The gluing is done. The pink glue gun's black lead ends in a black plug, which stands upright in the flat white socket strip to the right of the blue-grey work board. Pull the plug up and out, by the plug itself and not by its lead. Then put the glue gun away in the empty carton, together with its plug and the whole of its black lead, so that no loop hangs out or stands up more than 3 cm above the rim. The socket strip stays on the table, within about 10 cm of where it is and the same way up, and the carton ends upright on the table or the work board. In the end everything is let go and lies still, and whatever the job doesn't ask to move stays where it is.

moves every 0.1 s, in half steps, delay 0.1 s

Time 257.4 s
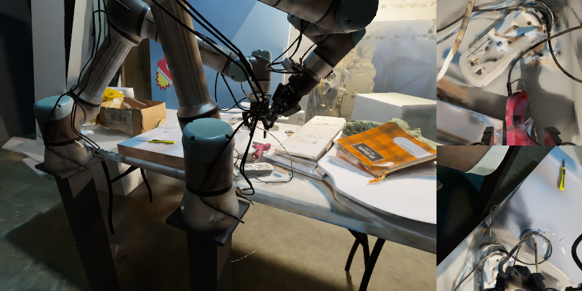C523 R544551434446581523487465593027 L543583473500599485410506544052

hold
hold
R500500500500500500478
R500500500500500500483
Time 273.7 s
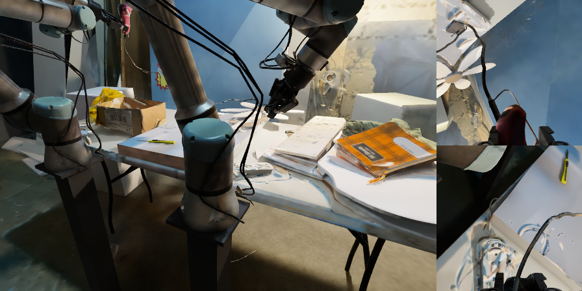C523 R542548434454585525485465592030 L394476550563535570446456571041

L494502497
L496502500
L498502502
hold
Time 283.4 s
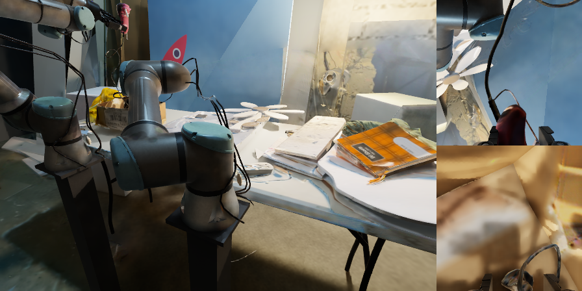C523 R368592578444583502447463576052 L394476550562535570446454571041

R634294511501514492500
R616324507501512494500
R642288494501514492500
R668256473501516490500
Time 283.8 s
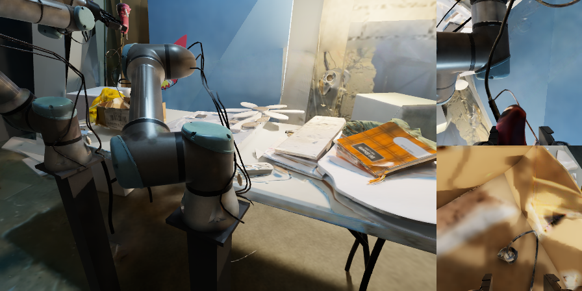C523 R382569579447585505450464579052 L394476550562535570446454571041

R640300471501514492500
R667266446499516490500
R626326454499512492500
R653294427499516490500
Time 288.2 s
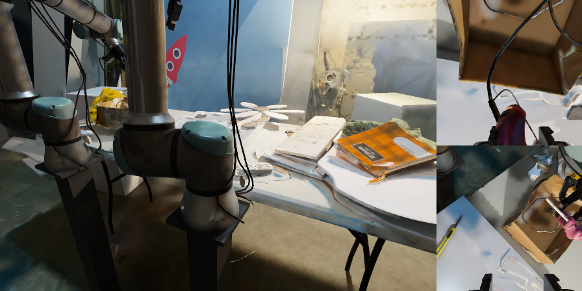C523 R451480520466593515467473591052 L400538559556582486520503598041

L498522496488510497490
L500510498494504499490
hold
hold
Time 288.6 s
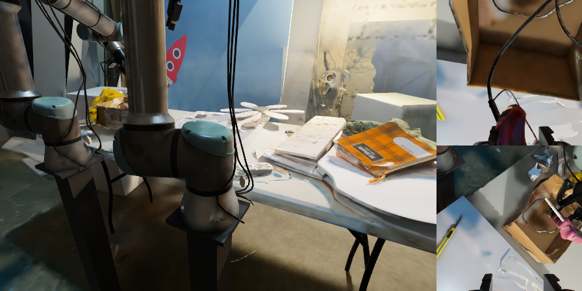C523 R451480520466593515467473591052 L400540559556581481523506597041

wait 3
L498514502500500504490
L489558507494500517490
L477618511490498539490
L462682516485498561490
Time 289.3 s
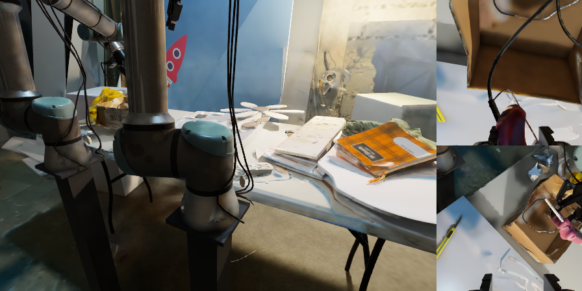C523 R451480520466593515467473591052 L399543559553583480523508597041

L444732518483496583490
L427758520485498597490
L438702515489498577490
L432694514495500580490
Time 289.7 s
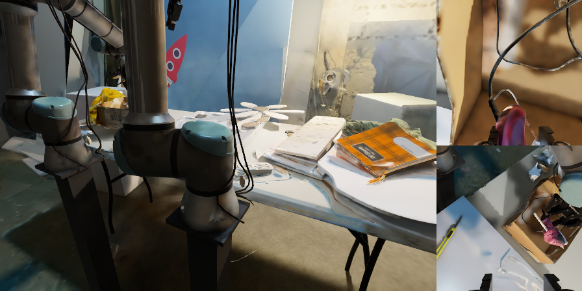C523 R451480520466593515467473591052 L392571562523594474516522596041

L430674516499500576490
L432658516504502573490
L444626514505502561490
L461586510503502543490
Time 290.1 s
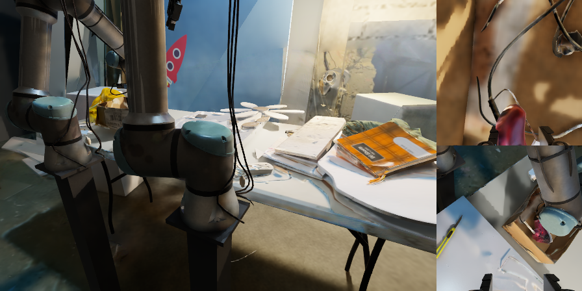C523 R451480520466593515467473591052 L384591564494596474509526596041

L477550505503502527490
L488526503502502514490
L494514499501500506490
L498506500
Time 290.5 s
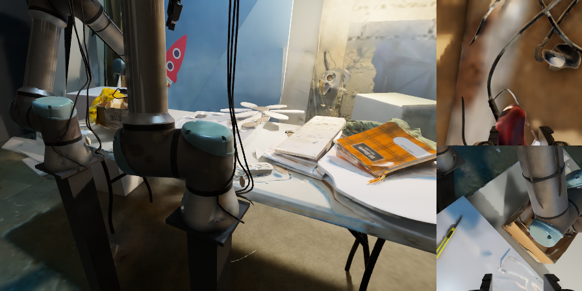C523 R451480520466593515467473591052 L382597564483595475507526596041

L498504498
hold
hold
hold
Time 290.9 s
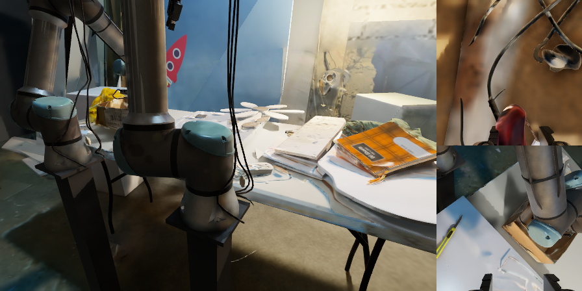C523 R451480520466593515467473591052 L381597564483595475506526596041

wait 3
L502498502500500500524
L502496502500500500524
L502496502500500500524
L502496502500500500524
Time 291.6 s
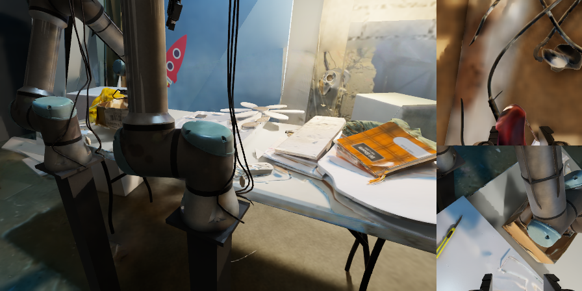C523 R451480520466593515467473591052 L381597564483595475506526596045

L500498502500502500519
L500498500
hold
hold
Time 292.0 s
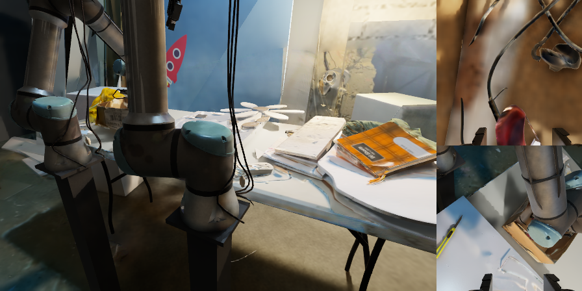C523 R451480520466593515467473591052 L382597564483595475507526596064

hold
L511462513504500496500
L537364544515498490500
L563228567528498481500
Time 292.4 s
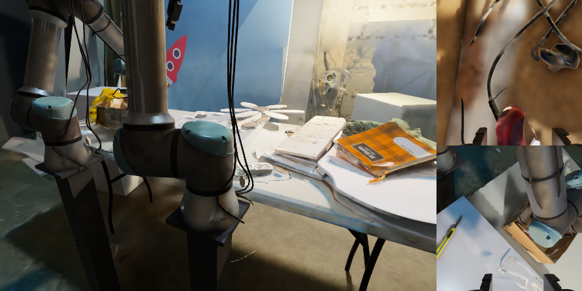C523 R451480520466593515467473591052 L383591566484596478508524597064

L560246561526498481500
L545296543522498486500
L543232527526500481500
L531292514520500486500
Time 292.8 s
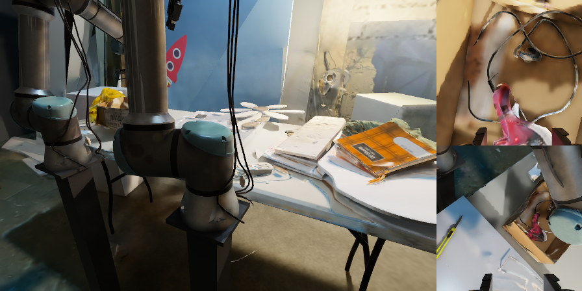C523 R451480520466593515467473591052 L389565572490599487508514599064

L530224499526500481500
L519286492520500484500
L514298483520500486500
L508362485513500489500
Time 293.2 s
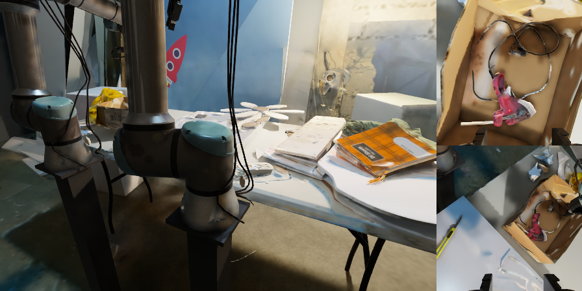C523 R451480520466593515467473591052 L392536573497600496509504599064

L503412488509500493500
L503450494
L502476496
L502488498
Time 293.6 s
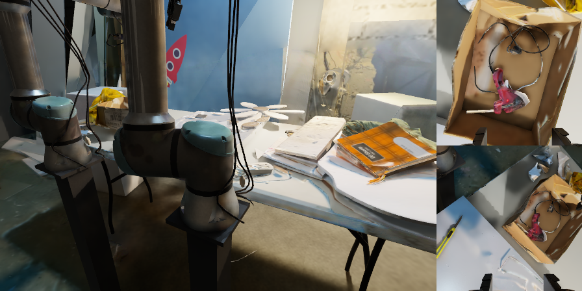C523 R451480520466593515467473591052 L393526572500600500510500600064

L502494500
L500498500
hold
hold
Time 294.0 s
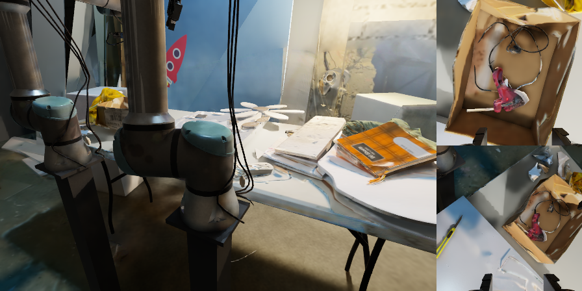C523 R451480520466593515467473591052 L393525572500600500510500600064

hold
hold
hold
hold
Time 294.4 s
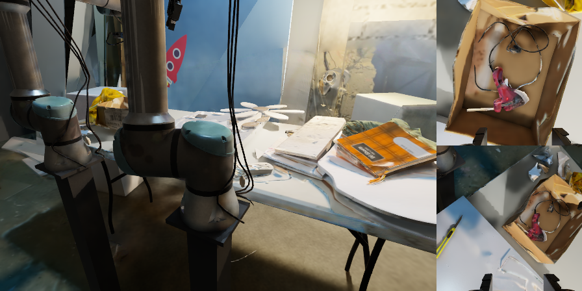C523 R451480520466593515467473591052 L393525571500600500510500600064

hold
hold
hold
hold
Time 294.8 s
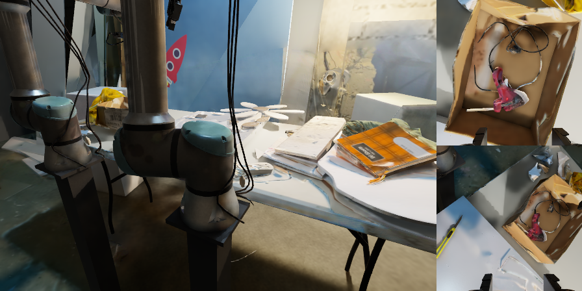C523 R451480520466593515467473591052 L393525572500600500509500600064

hold
hold
hold
hold
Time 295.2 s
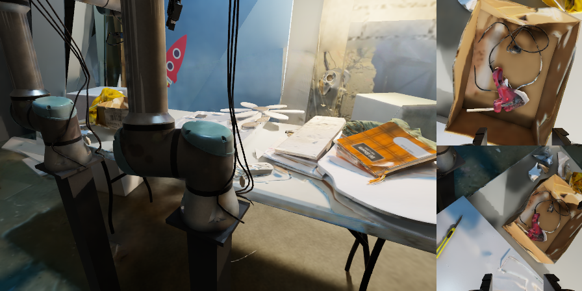C523 R451480520466593515467473591052 L393525572500600500509500600064

done
